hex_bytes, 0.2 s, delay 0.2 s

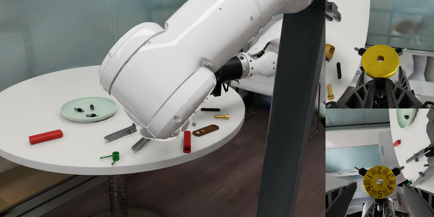R 70 313 963, -94 9 -34, 11 99 -6, 67. L 56 313 906, 20 7 98, -8 -99 9, 13. Camera 465, 0 39 92, 100 0 0

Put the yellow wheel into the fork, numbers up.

8087F880C8028047F95F47FB802806800800800FFF
